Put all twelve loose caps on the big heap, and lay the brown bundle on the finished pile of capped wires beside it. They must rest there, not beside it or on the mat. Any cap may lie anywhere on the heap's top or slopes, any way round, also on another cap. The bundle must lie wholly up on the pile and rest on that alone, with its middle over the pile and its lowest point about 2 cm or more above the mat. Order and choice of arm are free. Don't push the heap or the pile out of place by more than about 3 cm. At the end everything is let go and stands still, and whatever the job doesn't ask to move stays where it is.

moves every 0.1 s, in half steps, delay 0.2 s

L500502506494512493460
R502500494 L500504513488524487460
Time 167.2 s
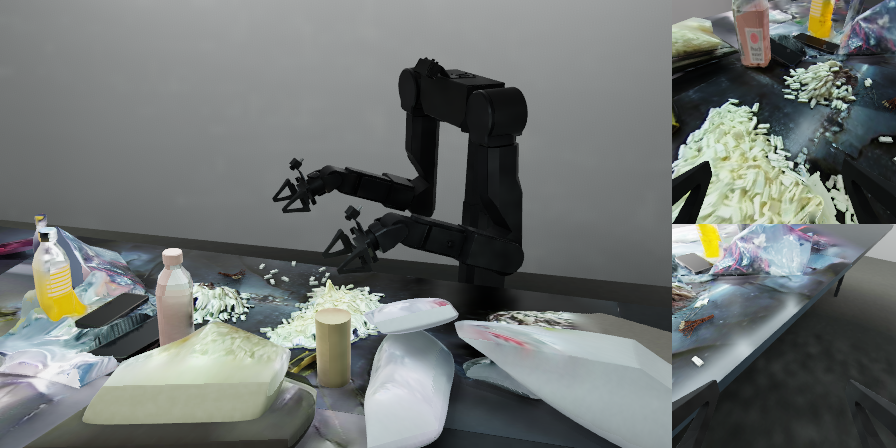C520 R456671760413539469466498594100e562678811 L496671651414540467464500593099e609678681

R503502492 L500506517482532480460
R502502494 L495508530478538479465
R501502496 L490506543476544478480
L489508547475546476494
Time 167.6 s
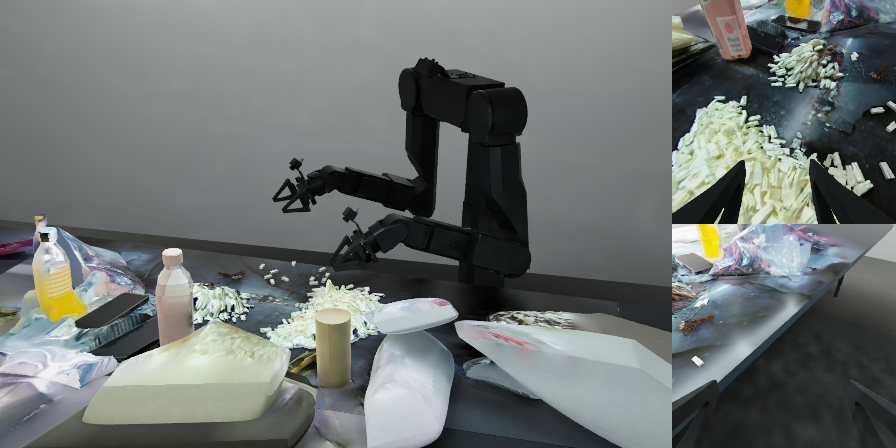C520 R456671760413539469466498594100e562678811 L496674655415548480483511598041e611676672

L490510552473548475500
L490514552474550473500
L490518552472554471500
L487518546470556472500
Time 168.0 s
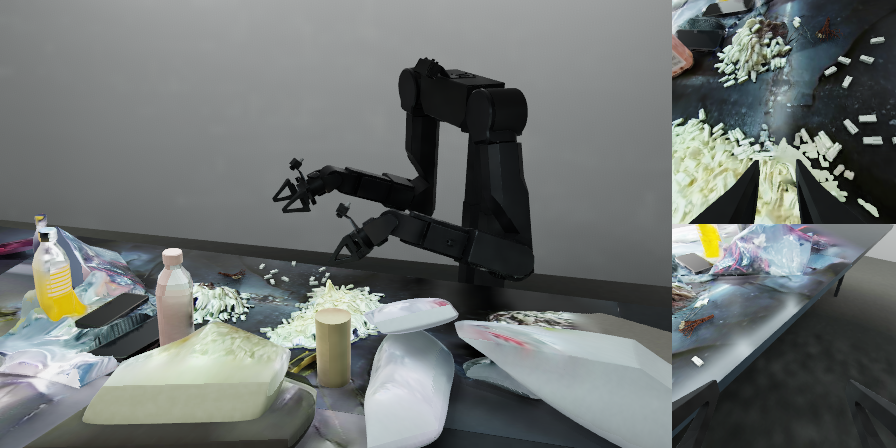C520 R456671760413539469466498594100e562678811 L496676667421562500522527594027e607670657

L487518546471554470500
L490522545469554469500
L487522546469556469500
L489526543469554469500
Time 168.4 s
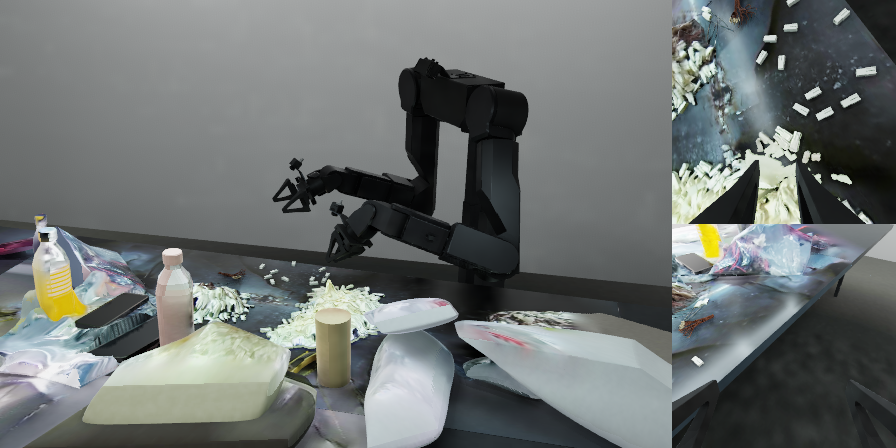C520 R456671760413539469466498594100e562678811 L495681681444581517569534564027e591662644

L487528542470552472500
L488528549472550471500e382438484
L486530555474548471500e376432495
L486530544469548474500
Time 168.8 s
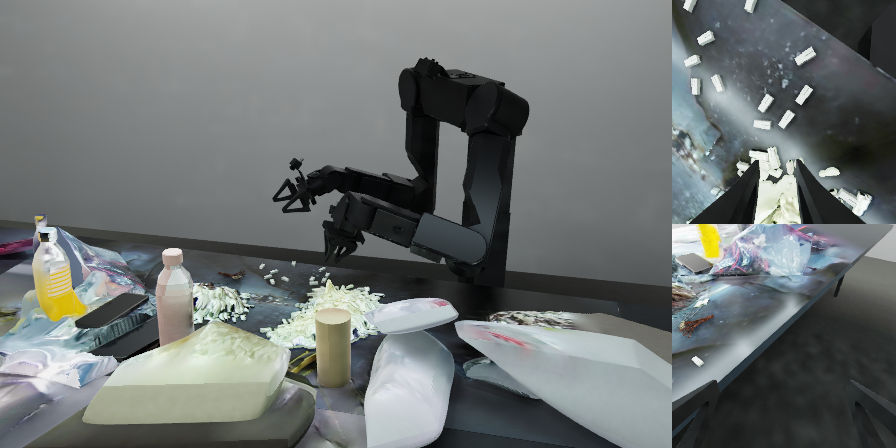C520 R456671760413539469466498594100e562678811 L495686691471594519594524525027e570653640

L488536538475542476500
L491538535479540477500e400442529
L493532512479532477500e413432517
L489522490476530485500
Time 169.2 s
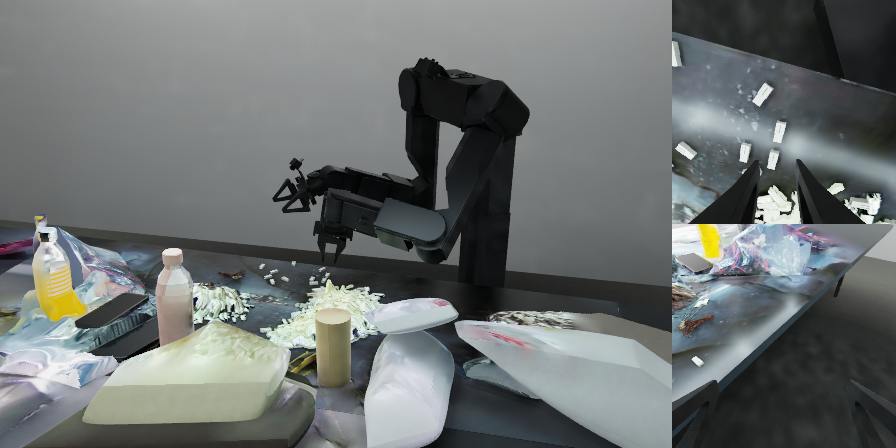C520 R456671760413539469466498594100e562678811 L494691700490599510599511493027e552644642

L489516494488514493500
L494514498494502498500e476470502
L497506497e482472496
L492498482490502503500
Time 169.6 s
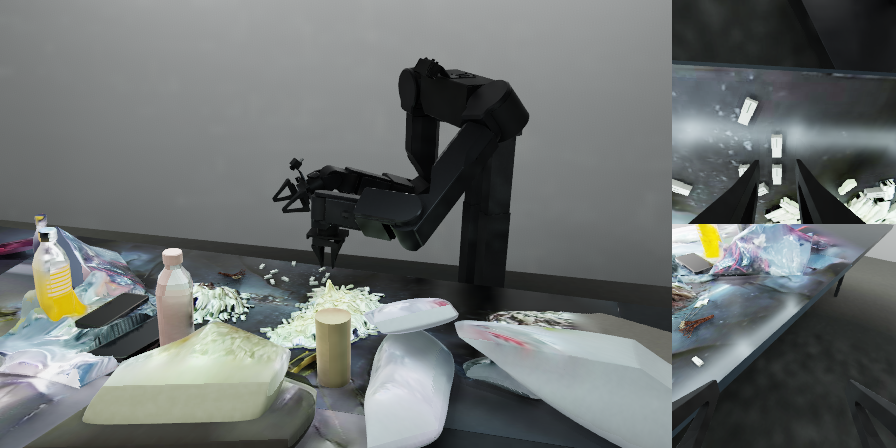C520 R456671760413539469466498594100e562678811 L494695702501600503597500476027e540636645

L491496488
L495498492
L495496492
L495498492
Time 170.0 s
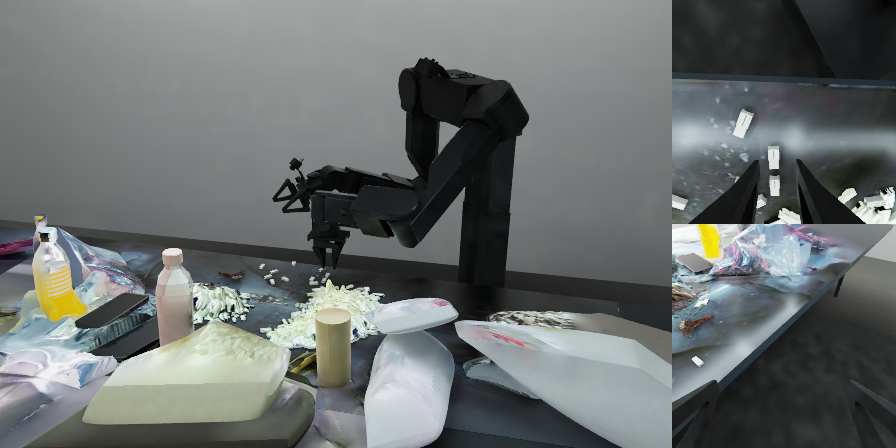C520 R456671760413539469466498594100e562678811 L494696702501600502597499475027e539633645

L496498494
hold
hold
hold
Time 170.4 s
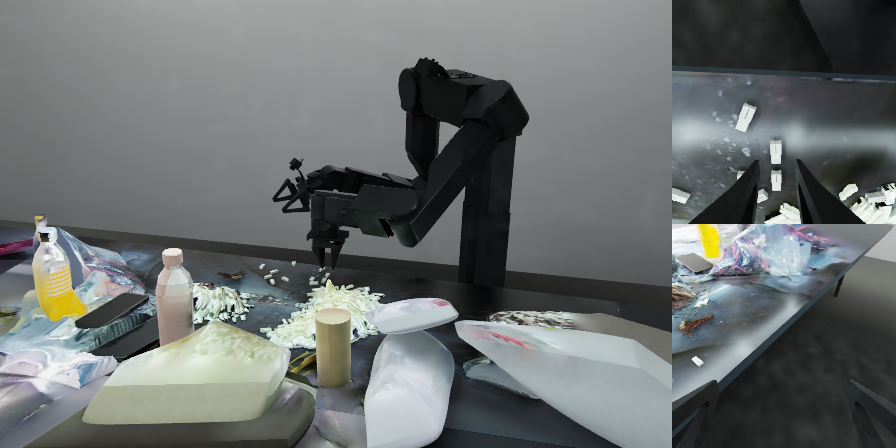C520 R456671760413539469466498594100e562678811 L494695701501600501597500475027e538633645

L501508498
L499516497
L500522500e490490503
L502524505501502496500e488488504
L501518496
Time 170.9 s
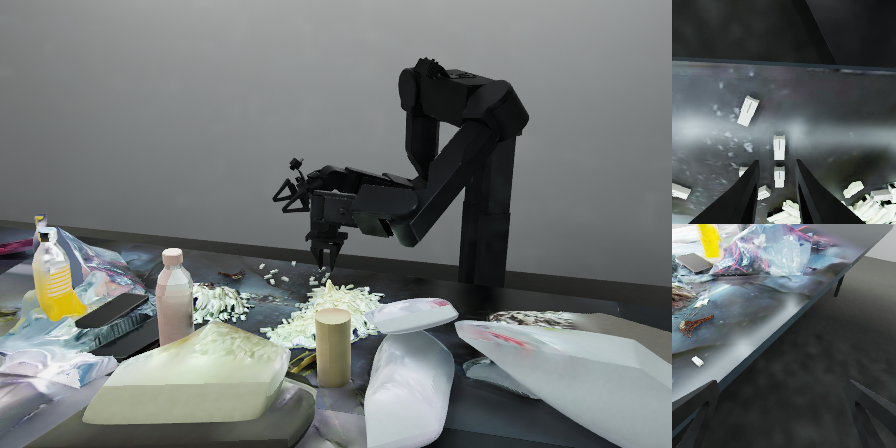C520 R456671760413539469466498594100e562678811 L493697700499600500597501476027e538633645

L496514499
L499510504
L501510509
L502506511
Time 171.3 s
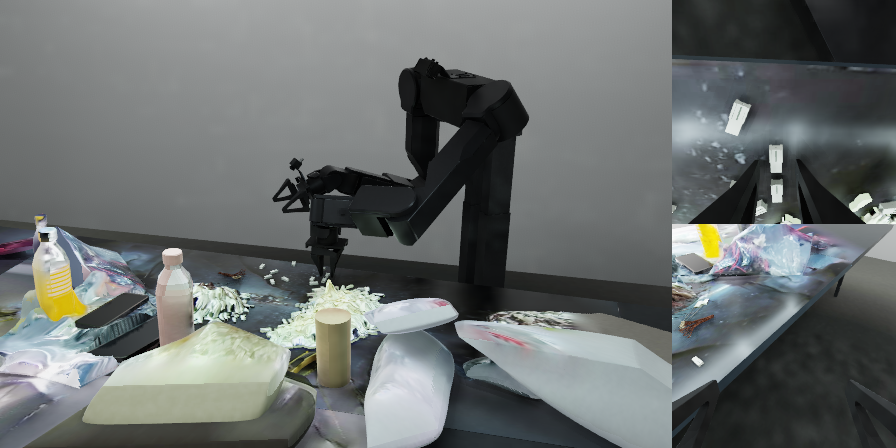C520 R456671760413539469466498594100e562678811 L493700698500600499597499475027e537631645

L502504511
L503504514
L503504514
L503504514
L505504510
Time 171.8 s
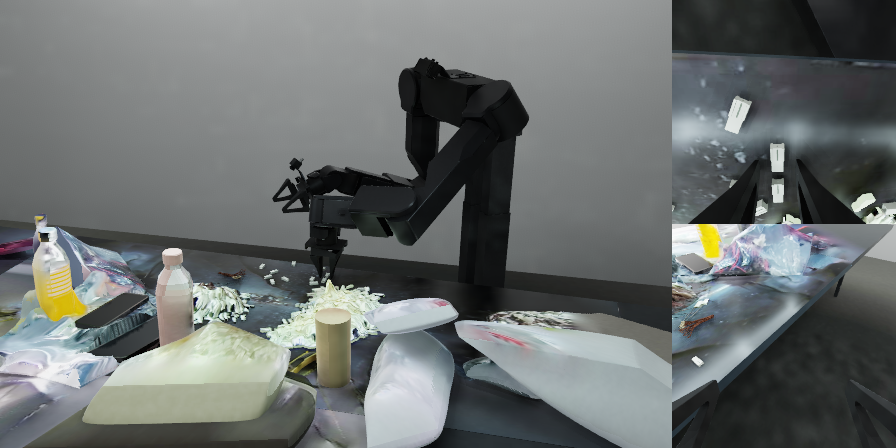C520 R456671760413539469466498594100e562678811 L492701698500600499597500475027e537631645

L504502506
L501500503
hold
L502502501500500500480
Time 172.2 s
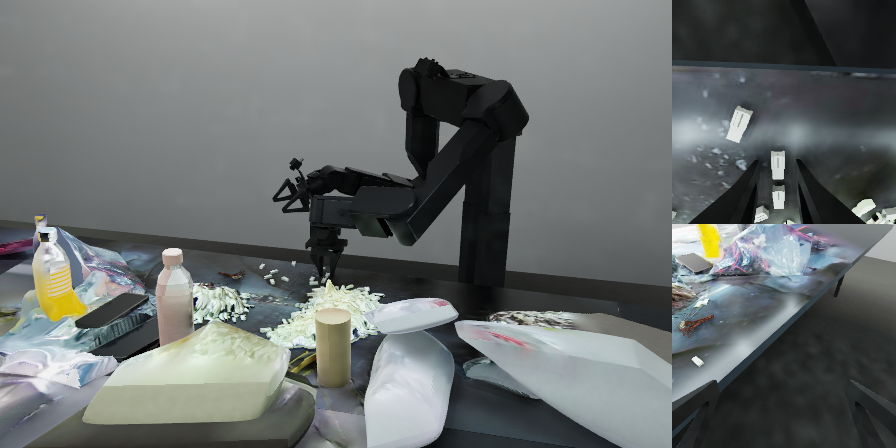C520 R456671760413539469466498594100e562678811 L493701700500600499597499475027e537632646

L502502501500500500480
L502500501500500500492
L502498501
L501478498500496500500
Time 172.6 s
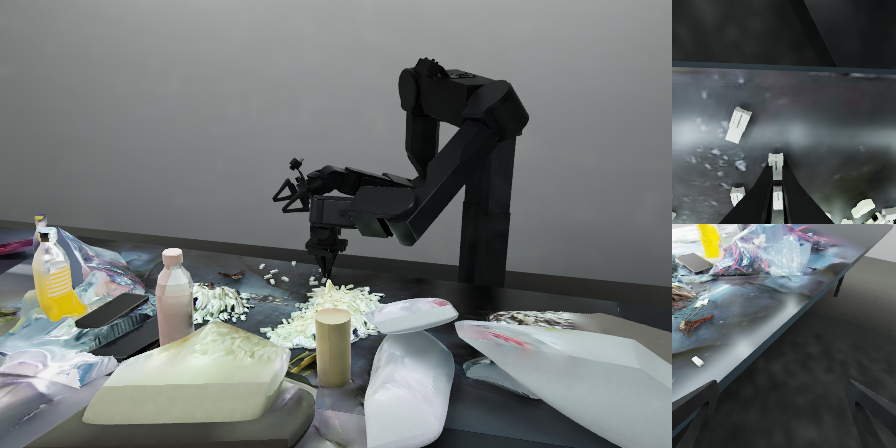C520 R456671760413539469466498594100e562678811 L493701700501600500597499474007e537632646

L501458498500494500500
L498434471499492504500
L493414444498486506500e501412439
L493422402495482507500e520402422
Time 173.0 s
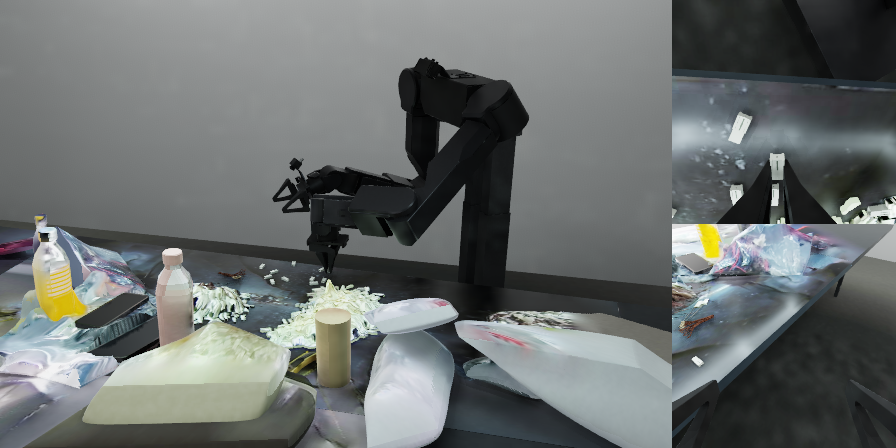C520 R456671760413539469466498594100e562678811 L494697701503600502598497478008e538630644

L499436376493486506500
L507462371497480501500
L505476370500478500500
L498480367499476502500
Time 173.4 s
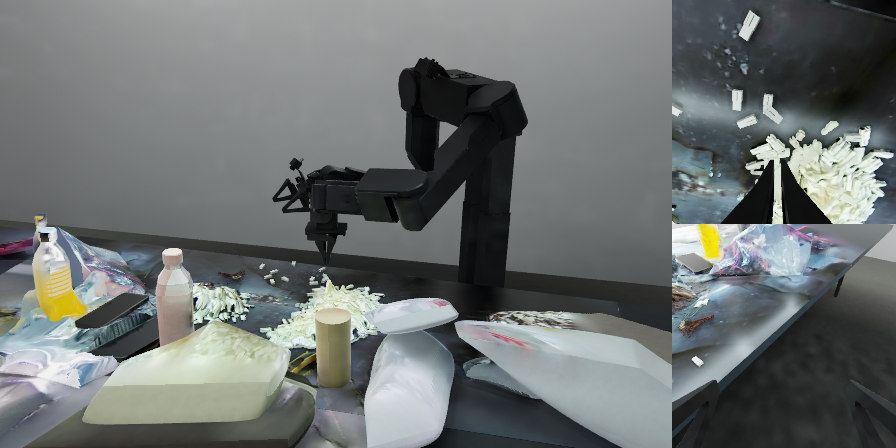C520 R456671760413539469466498594100e562678811 L494685682501600500600499491004e542616631

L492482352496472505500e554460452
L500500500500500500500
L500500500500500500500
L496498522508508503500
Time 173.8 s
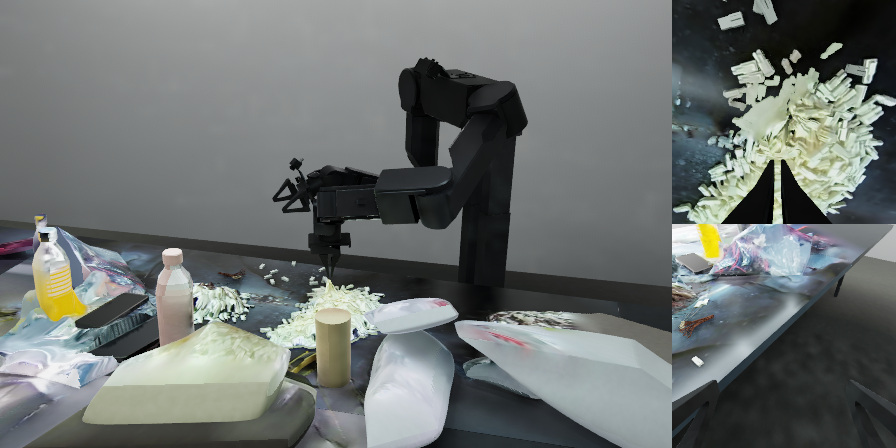C520 R456671760413539469466498594100e562678811 L495683658502600498600498507004e552612622

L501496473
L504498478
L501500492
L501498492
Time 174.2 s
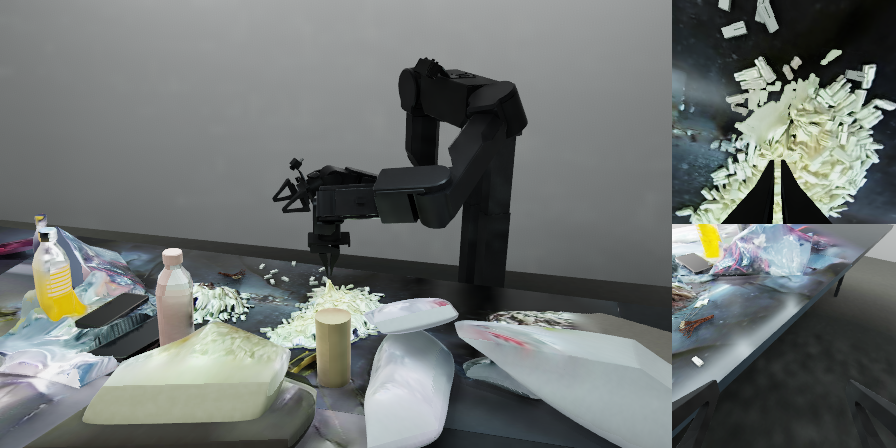C520 R456671760413539469466498594100e562678811 L495683663501600504600499503004e552611622

L500498494
L500500506498490499518
L499502521498482499518
L501506549500478500510
L504512570499476497500
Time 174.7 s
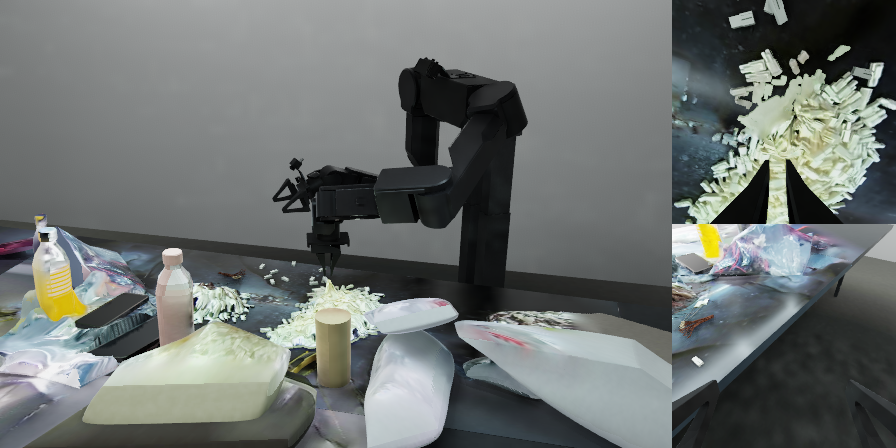C520 R456671760413539469466498594100e562678811 L493683662500600501599500512020e552612623

L507516592501478498500
L503518603502476501500e462516533
L505528596503478499500e462514533
L505536574499480497500
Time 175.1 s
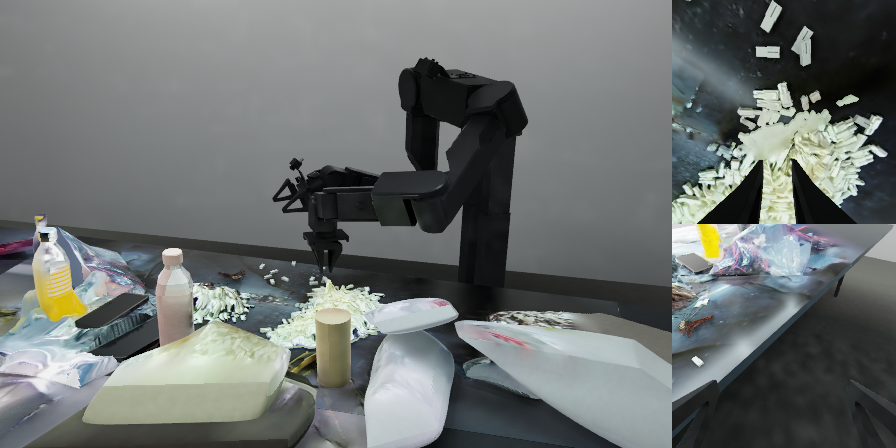C520 R456671760413539469466498594100e562678811 L493686675500600500593500538021e549616626

L498536551500480500500
L510544531501484498500
L507532515501492498500e485498512
L501518509e480482508
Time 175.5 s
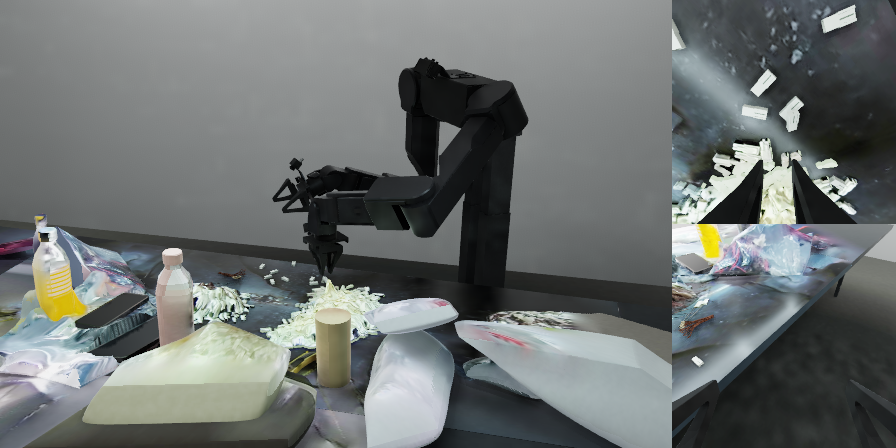C520 R456671760413539469466498594100e562678811 L493693684501600499586500550021e545620631

L496502500
L489494502
L490494505
L490494505
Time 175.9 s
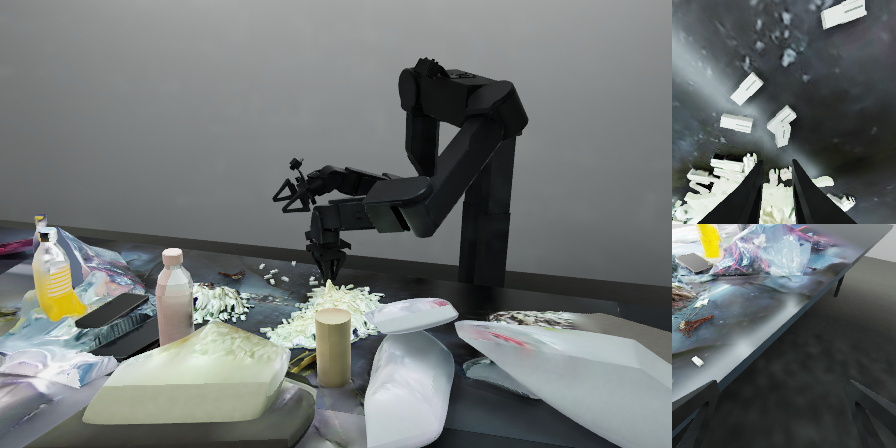C520 R456671760413539469466498594100e562678811 L495697685502600499585499552021e544620632

L492494505
L492494505
L494494504
hold
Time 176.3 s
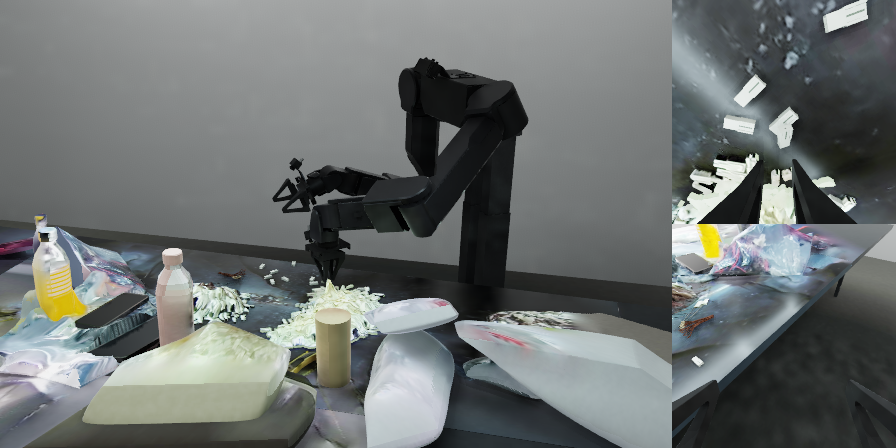C520 R456671760413539469466498594100e562678811 L494697685501600498585500552021e543620632

hold
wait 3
L498500512
L494502521502502501500
L494504528504504501500
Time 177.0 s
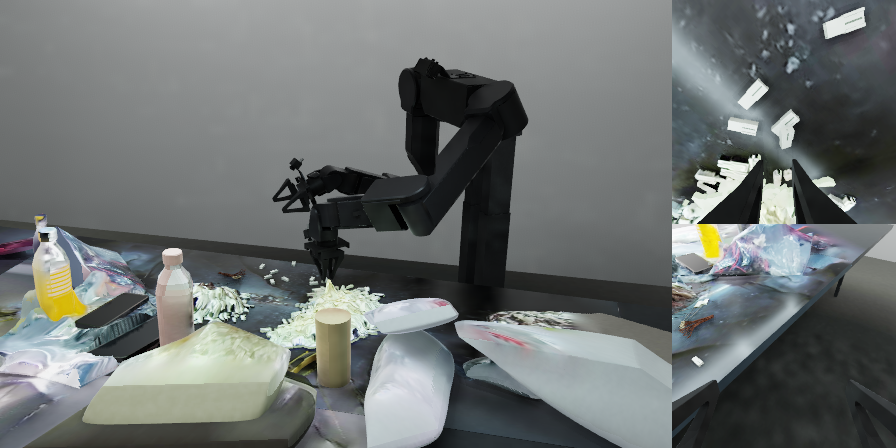C520 R456671760413539469466498594100e562678811 L493696685501600498585500552021e542620632

L496508522
L500512511500502500500e484490509
L502518505e486488508
L501512496
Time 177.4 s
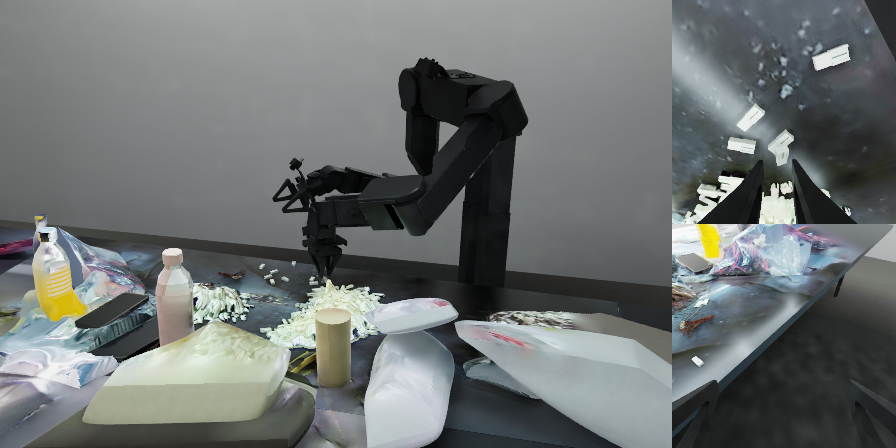C520 R456671760413539469466498594100e562678811 L492697690500600500586500551021e540620635

L499508497
L501506498
L502504501
L503504499
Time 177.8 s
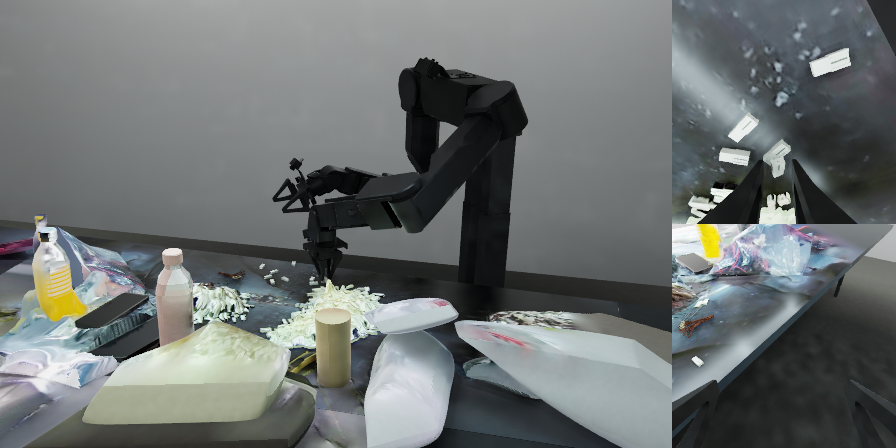C520 R456671760413539469466498594100e562678811 L492699691501600500586499551021e539619636

L502504501
L502504501
L502504501
hold
L501502498500500500486
L500504500500502500486
L501500498500500500495
L501498498
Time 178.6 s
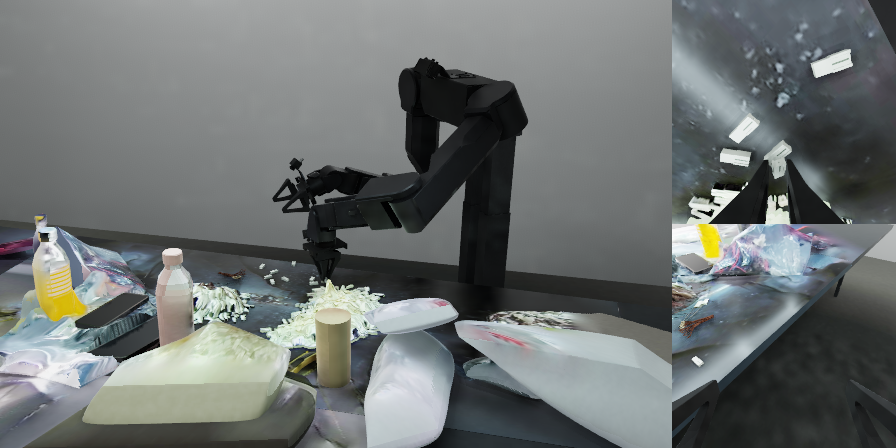C520 R456671760413539469466498594100e562678811 L492699690500600500586500551009e539619636

L503476499
L503456499e496466488
L500422489502498501500e504444472
L498396465499498504500
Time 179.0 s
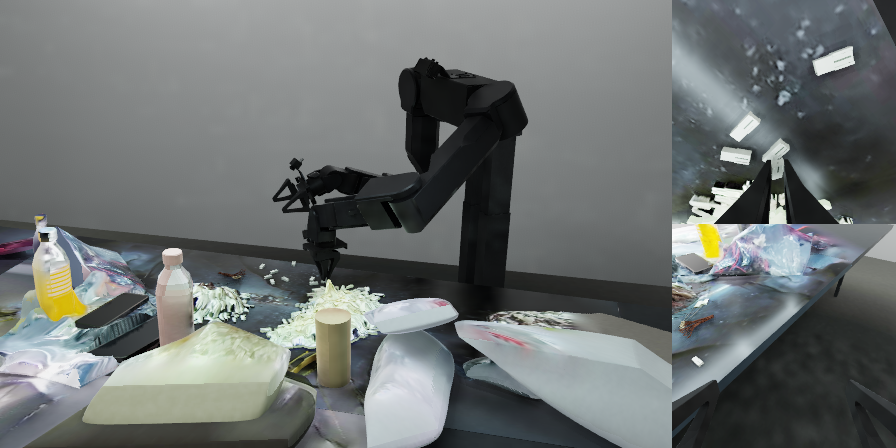C520 R456671760413539469466498594100e562678811 L492697691502600501586498552009e539616634

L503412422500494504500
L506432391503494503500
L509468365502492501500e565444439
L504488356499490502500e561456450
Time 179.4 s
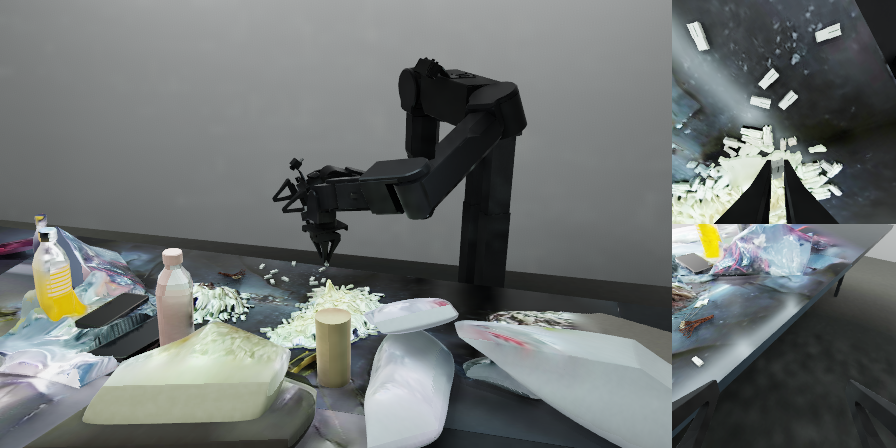C520 R456671760413539469466498594100e562678811 L493683681501600500585499553009e543607628

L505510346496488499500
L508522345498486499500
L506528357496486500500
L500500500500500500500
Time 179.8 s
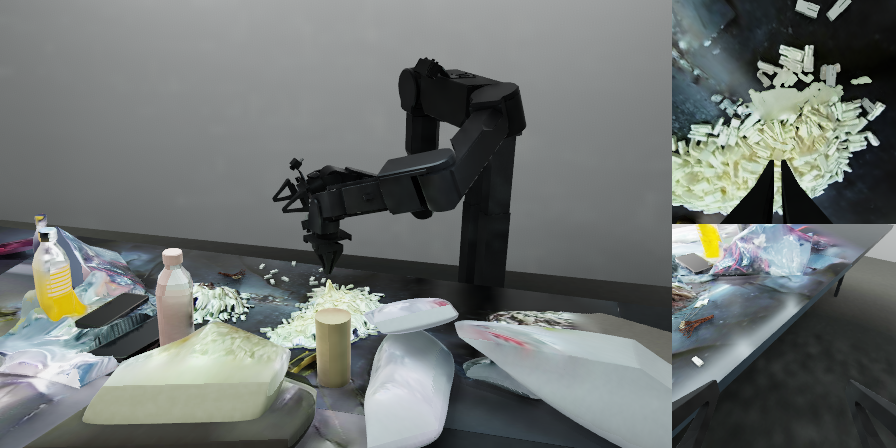C520 R456671760413539469466498594100e562678811 L494682652500600502583499555005e554600619

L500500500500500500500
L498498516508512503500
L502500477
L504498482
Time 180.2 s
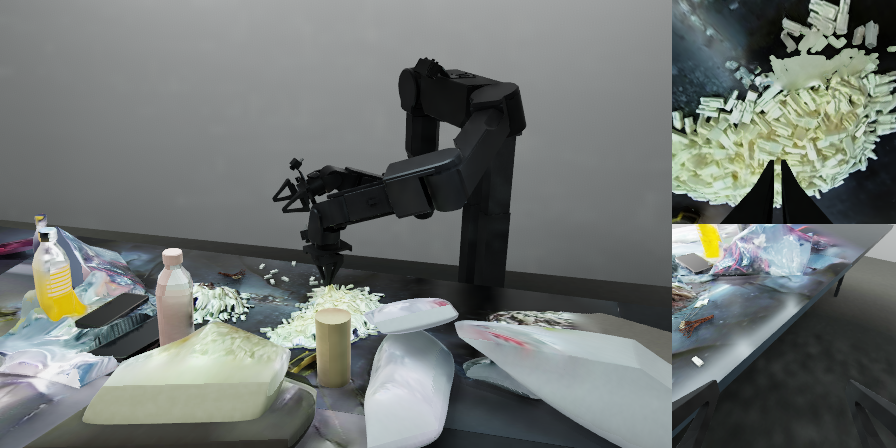C520 R456671760413539469466498594100e562678811 L494684648499600502584500555005e556600618

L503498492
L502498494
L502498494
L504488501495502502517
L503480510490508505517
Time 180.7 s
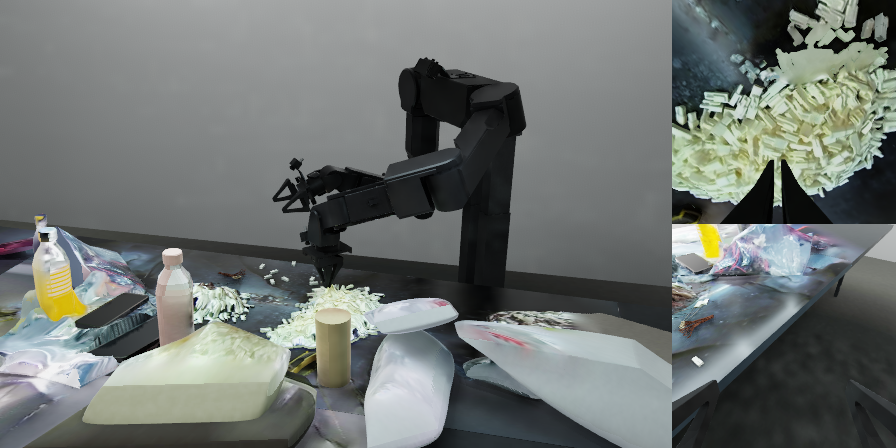C520 R456671760413539469466498594100e562678811 L494684646499600501583500556005e556600617

L508480548486516508510
L507480579484520509500
L515492610485526507500
L517502623485528507500
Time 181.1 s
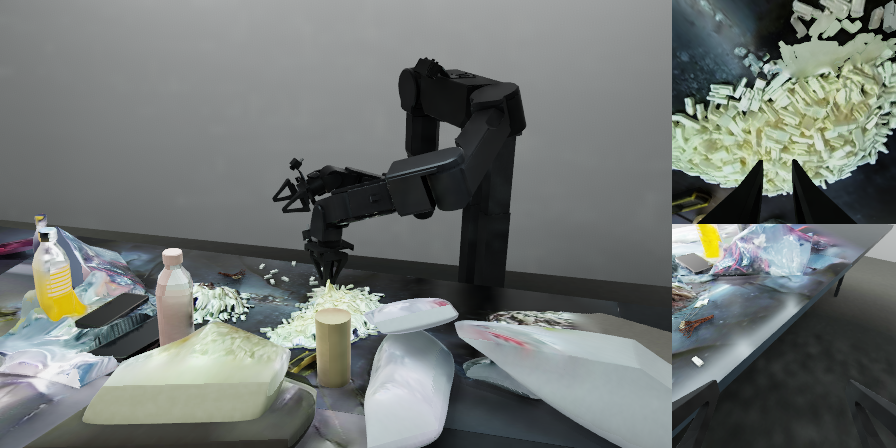C520 R456671760413539469466498594100e562678811 L495682647496600491584508554021e556600617

L522516638485530505500
L529532636484528503500
L529546619487526501500
L524550598488526504500
